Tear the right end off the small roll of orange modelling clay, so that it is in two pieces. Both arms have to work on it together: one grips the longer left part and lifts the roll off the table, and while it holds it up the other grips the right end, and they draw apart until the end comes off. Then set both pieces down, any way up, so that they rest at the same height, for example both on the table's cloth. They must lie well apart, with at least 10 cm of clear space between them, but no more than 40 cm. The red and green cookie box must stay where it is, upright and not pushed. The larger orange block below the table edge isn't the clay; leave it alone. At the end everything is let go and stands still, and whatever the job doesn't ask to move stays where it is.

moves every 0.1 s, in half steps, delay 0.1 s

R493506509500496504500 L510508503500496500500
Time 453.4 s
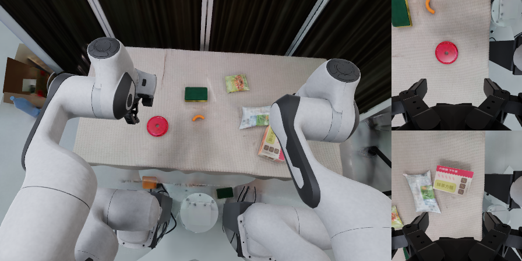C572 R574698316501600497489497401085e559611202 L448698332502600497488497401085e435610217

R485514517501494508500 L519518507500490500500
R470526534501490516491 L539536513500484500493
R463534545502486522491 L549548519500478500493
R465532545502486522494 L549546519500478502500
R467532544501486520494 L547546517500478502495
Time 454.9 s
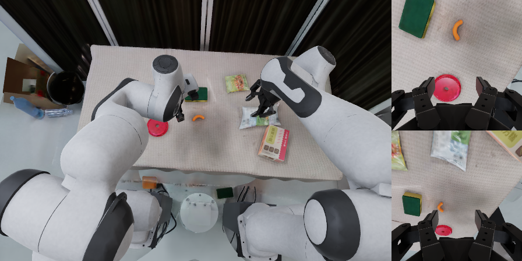C572 R550720342457590493523503403057e566603243 L478728342502600499539498408063e444603248

R460532535502486522494 L539550517500480502500
R462536537501486520493 L539554515500478502495
R458534535502486522493 L535554518502476502495
R458532533502486522493 L535552516502480502500
R462536529501486520493 L531552514500482500495
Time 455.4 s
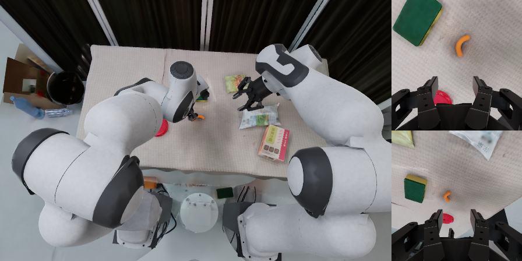C572 R538729351442580487536510407043e563608263 L489743346501600500559499419053e448605266

R465530520501488516494 L521544513500482500495
R469524516501490514500 L519542511500486502500
R477520516501494512500 L517536507500488502500
R483516511501494510500 L512526505500490500500
R486514507501494508500 L506520506502492500500
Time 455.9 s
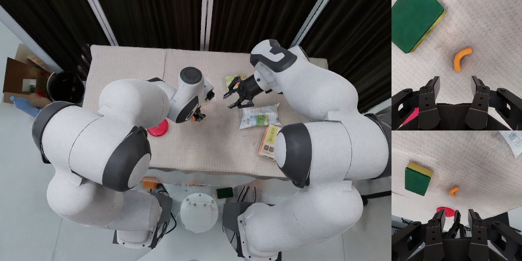C572 R531736355434573482542516411037e560613275 L494753348501600500569499427048e449609279

R486510503500496506500 L502518502
R488508501500498506500 L504518502500496502500
R490510501500498506500 L504516502500494500500
R492512501500496506500 L502516504
R490512503 L502518502500496500500
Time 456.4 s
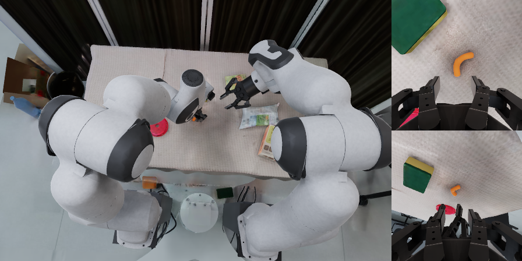C572 R528739356431569480544519412037e560615279 L495757348501600500573500431048e450611283

R492506503 L502514500
R496502502 L502506502
hold
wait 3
L504516502500492500500
L508532505500484500500
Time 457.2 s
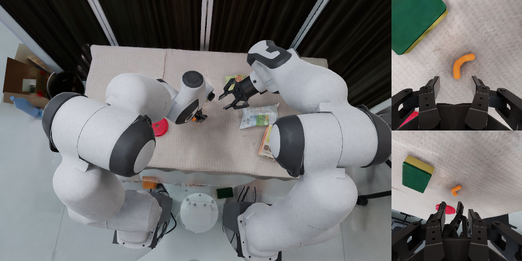C572 R526740356430568479545519413037e560616281 L495759348501600500575500434048e451612286

L508542505500490500487
L504540504500498500487
L500522502500500500460
L500510502500500500465
L502504502500500500466
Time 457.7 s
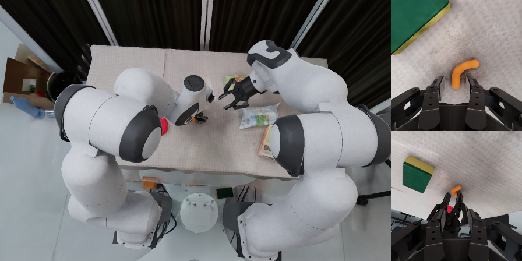C572 R526740356430568479545519413037e560616281 L496767349500600500578500438034e453616292

L500502502500500500475
L500500500500500500484
L500496500500500500486
L518464501512510501486
L536430503524520504486
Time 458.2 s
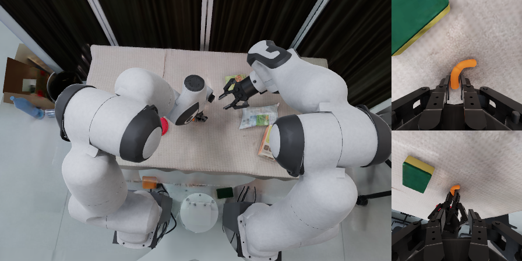C572 R526740356430568479545519413037e560616281 L497766349500600501577501437015e453615291

L542406499530522506490
L530410498529520508490
L506454504516512505490
L496490502
L496510498
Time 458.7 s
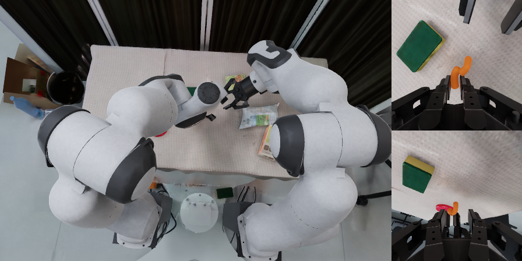C572 R526740356430568479545519413037e560616281 L504748350498598522566518427015e453608275

L500504502
hold
hold
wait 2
R490512495500504502500
R477524490500510502500
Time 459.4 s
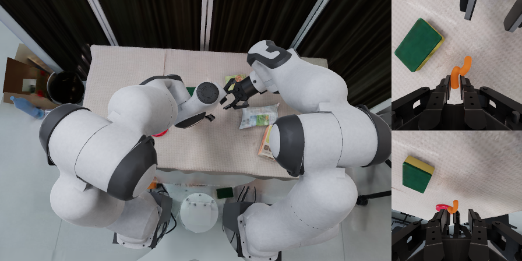C572 R526740356430568479545519413037e560616281 L504749350498598521566517427015e453609276

R465542482500516502500
R461542483500518500500
R463536487502516500500
R479520493502508500500
R484516497500502500494
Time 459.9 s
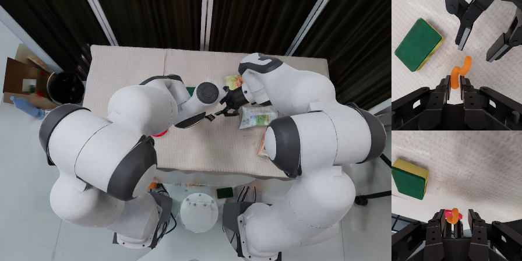C572 R518749353427567488533520408037e557617282 L504749350498598521566517427015e453609276

R486514499500500500494
R484514499500500500494
R490510497500500500469
R494504498500500500470
R498502500500500500473
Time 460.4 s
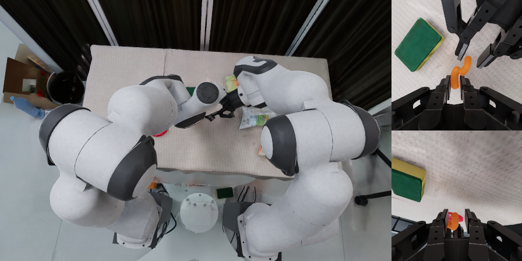C572 R515752352427567489533520408023e556618284 L504749350498598521566517427015e453608276

R498500500500500500482
R502500498500500500489 L498498502
R504500498500500500489 L498498500
R510502497500500500489 L492498499
R516502499 L486498499
R516502499 L486500499
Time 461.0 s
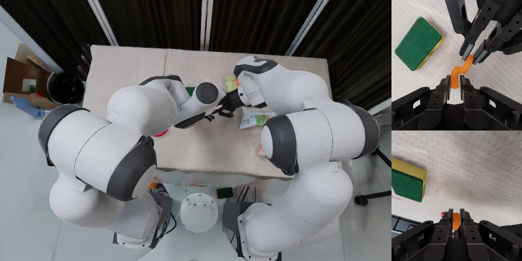C572 R515753353427567489532521408011e556618284 L503749350498598521566517427014e453608276

R512500499 L488500497
R510500499 L490502497
R512500499 L490500497
R508500499 L494500498
hold
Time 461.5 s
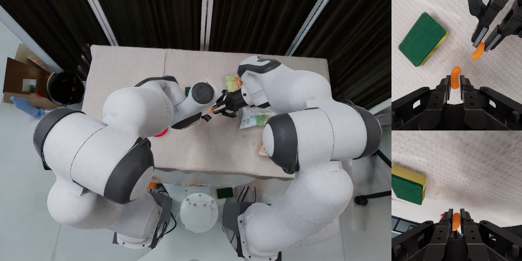C572 R518753353427567490532521408011e557618284 L500749350498598521566517427014e451608274

hold
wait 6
R510502499497500492490 L484504501496500498490
R520504501497502486490 L470506500492500499490
R534510504496502474490 L448516500486500499490
R542516501496504468490 L440522498484502499490
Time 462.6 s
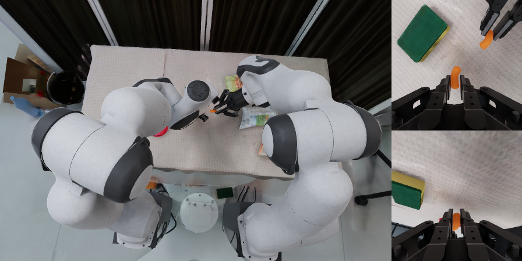C572 R521754353432572488533516407011e556618284 L496750349498598517566514427014e451608275

R540528499493502462490 L446540498482502497490
R532534500494502464490 L456552501482500497490
R522536500494502468490 L478558500484500497490
R516536503496504474490 L490552503486502497490
R508530501497502486490 L500538502494502498490
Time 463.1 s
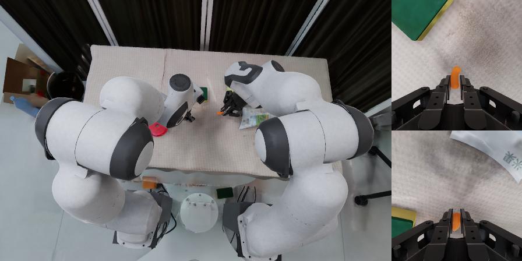C572 R530761353455588485533502406011e553618283 L484761348500600502566502425014e450611283

R502528502 L500530502
R500520502 L502518502
R500514502 L500512502
R498504500502500500527 L500506504500500500524
R498502500502500500527 L500504504500500500524
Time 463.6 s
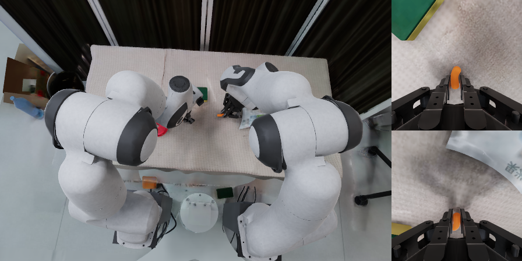C572 R530767353459590484533499406012e551621286 L484767349500600500566500425015e451614289

R500500500502500502526 L502500502500500500523
R500496500500500502518 L500496500500500500515
R500474500500500500510 L500474500500500500506
R498452500 L500454500
R500424498 L500426498
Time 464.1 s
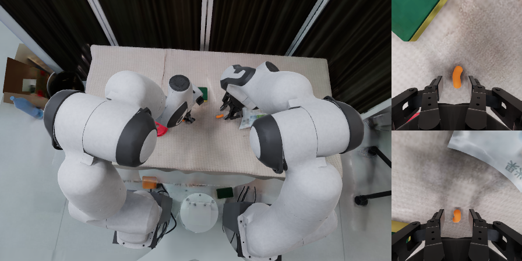C572 R530764354459590485533499406038e551620285 L484764349501600501566500425039e451613287

R502416494 L500416498
R504430494 L500428496
R500446496 L500446498
R500478496 L500478498
R500494498 L500494498
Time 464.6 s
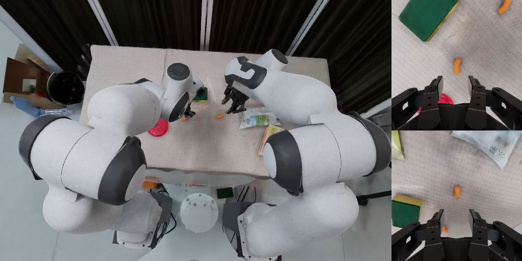C572 R530748354459590485533500406038e555613274 L484748349500600501566500425039e448607272

R502504498 L498502500
hold
hold
hold
hold
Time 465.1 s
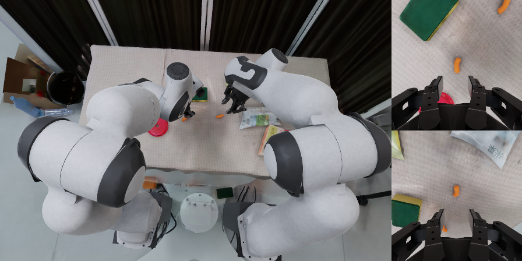C572 R530747354459590485533499406038e555612274 L484747349500600500566500425039e448606271

hold
hold
hold
hold
hold
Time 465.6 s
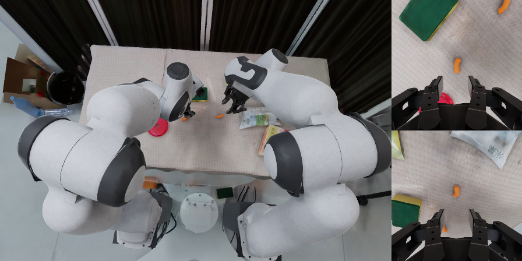C572 R530747354459590485533499406038e555612274 L484747349501600500566500425039e448606272

hold
hold
hold
hold
hold
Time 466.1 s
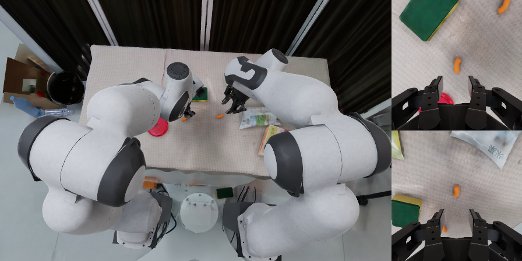C572 R530747354459590485533499406038e555612274 L484747349501600500566500425039e448606272

hold
hold
hold
hold
hold
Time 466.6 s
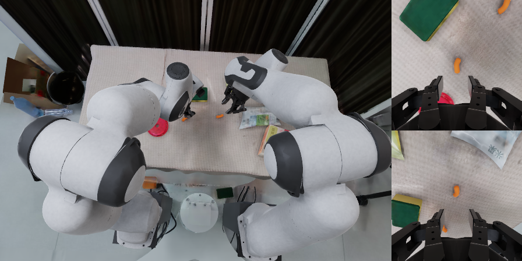C572 R530747354459590485533499406038e555612274 L484747349501600500566500425039e448606272

done
